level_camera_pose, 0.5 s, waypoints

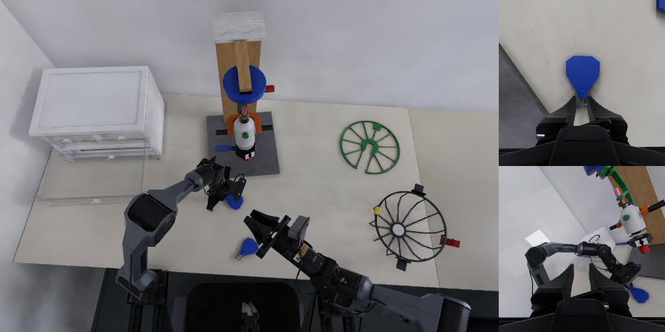R 23 775 170, -79 -1 62, 48 61 63, 25. L -76 1070 317, 9 99 -4, -36 0 -93, 18. Camera 1088, 2 93 37, 100 -2 0
R506694292421499562548561563025 L481767329509599496464500407018

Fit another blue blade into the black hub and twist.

R506694293421499562548561563024 L482753329513599501461506408000
